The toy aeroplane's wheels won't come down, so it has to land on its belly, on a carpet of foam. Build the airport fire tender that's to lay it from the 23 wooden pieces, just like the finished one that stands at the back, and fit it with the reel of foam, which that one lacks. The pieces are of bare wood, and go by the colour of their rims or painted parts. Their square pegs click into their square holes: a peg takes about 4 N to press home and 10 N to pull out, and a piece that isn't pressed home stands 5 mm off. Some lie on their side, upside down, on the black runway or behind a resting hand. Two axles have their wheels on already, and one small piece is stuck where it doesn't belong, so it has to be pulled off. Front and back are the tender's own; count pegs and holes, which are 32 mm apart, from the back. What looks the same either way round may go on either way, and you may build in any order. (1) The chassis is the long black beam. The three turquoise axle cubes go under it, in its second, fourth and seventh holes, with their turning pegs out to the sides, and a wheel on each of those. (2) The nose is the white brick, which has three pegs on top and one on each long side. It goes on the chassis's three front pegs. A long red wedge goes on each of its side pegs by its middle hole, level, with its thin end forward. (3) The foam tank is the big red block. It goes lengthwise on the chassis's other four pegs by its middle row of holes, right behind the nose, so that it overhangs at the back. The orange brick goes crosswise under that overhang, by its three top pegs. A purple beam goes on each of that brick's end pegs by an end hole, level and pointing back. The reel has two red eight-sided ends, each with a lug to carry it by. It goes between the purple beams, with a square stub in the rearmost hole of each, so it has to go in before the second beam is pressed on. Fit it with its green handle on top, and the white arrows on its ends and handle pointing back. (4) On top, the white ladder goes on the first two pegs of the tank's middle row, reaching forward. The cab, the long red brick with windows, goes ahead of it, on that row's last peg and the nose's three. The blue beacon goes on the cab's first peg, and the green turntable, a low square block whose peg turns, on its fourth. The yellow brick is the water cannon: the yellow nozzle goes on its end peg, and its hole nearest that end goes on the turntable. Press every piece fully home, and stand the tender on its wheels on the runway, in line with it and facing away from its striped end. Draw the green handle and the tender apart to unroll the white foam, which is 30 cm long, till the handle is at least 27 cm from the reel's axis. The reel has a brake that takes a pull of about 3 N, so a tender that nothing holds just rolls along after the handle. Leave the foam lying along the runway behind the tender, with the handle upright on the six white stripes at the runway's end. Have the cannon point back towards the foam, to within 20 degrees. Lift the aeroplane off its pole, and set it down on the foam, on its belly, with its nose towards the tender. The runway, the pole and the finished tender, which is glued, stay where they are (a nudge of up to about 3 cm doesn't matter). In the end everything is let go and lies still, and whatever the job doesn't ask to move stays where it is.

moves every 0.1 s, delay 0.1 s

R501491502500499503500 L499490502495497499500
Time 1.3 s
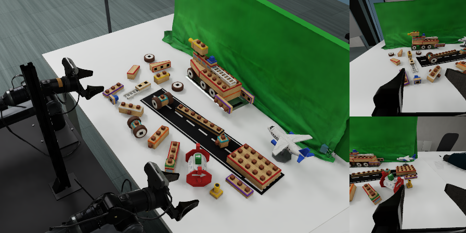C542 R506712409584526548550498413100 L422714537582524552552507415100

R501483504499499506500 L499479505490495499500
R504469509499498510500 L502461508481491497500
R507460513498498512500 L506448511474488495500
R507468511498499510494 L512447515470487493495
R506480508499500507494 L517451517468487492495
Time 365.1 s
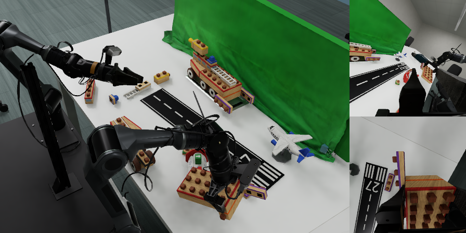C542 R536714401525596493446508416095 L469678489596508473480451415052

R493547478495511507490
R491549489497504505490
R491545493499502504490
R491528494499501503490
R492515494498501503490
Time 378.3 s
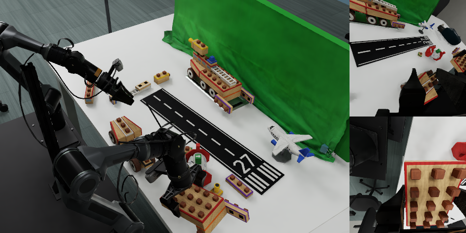C542 R506722405524597489564493577095 L458709499576563484515459410052

R486468545516505498490 L447508449483528524500
R487472549516505499490 L447492440478532518500
R485475550515505501490 L452481439475533510500
R483478550515505503490 L456478441474533504500
R479479548514505504490 L472494460481522500500
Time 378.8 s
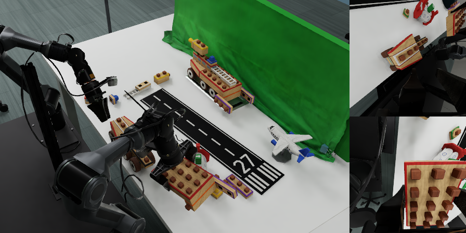C542 R500713422524597504568480570095 L437713479539572443498439421052

R476479547513505505490 L483515478489512500500
R472479546513505506490 L493516492495504500500
R469479544513505507490 L499509498
R466479541512505508490 L503501499
R464479540512504509490 L503499499
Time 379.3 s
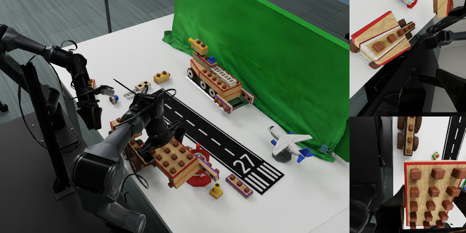C542 R488708441516597517575477561095 L431715471530564429485430430052

R461482537509504509490 L502499499
R458485535507504510490
R463499533502504509490
R468511531497504509490
R480525525491502506490
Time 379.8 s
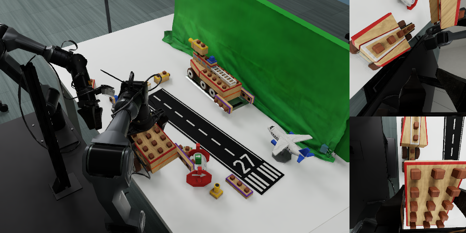C542 R472709454506598517581486557095 L431715471531564429486429431052

R490532521489501504490
R495535517490500503490
R495534516492500502490
R493523515497500502490
R491513514
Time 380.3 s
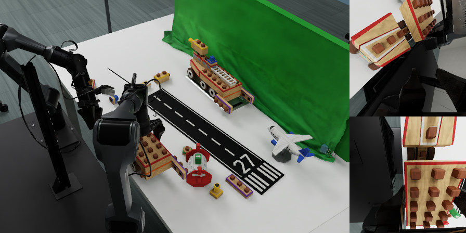C542 R471725458503600498582499557095 L431715471531564429486429431052

R490505512503500502490
R490501510504500503490
R492498507503500502490
R494496505503500502490
R495495503
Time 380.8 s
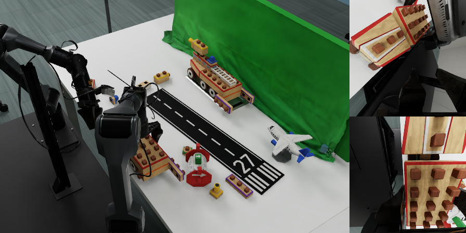C542 R468729461502600498583500556095 L431715471531564429486429431052

R496495503
R497495503
R497494502
R497495502
R498495502
R499495502
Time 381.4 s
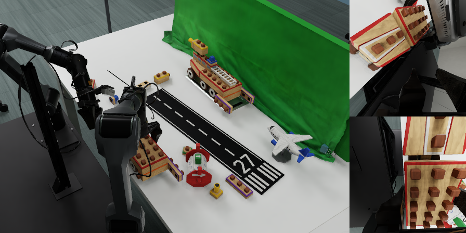C542 R468729461501600498583500556095 L431715471531564429486429431052

R500495502
R500496502
R500498501
R500498501
hold
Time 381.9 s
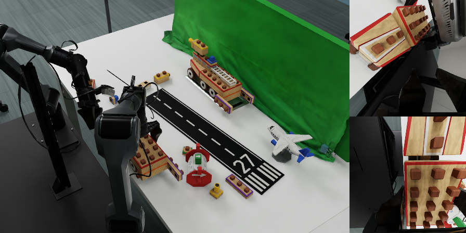C542 R468728461501600499583500556095 L431715471531564429486429431052

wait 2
R499495502
R498490502501500501490
R498494502
R498501500499500500490
R498505499
R499506499
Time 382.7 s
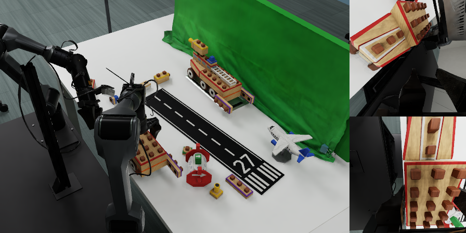C542 R467726463500600502583499556095 L431715471531564429486429431052

R500506499
R501506499
R500506498
R500506498
R500506498
R501506498
R501505498
R501503498
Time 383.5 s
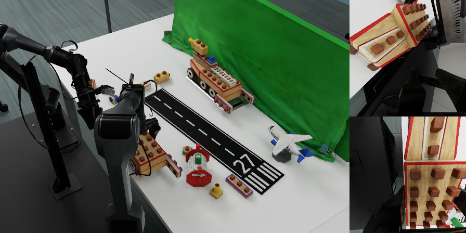C542 R466727463500600501583499556095 L431715471531564429486429431052

R500502499
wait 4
R501500498
R501499497
R500502498
R500504499500499499490
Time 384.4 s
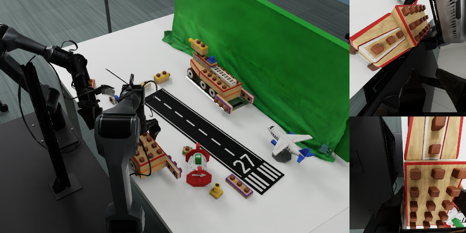C542 R466728463500600500583500556095 L431715471531564429486429431052

R500504500
R500505501
R500503501
R500502501
hold
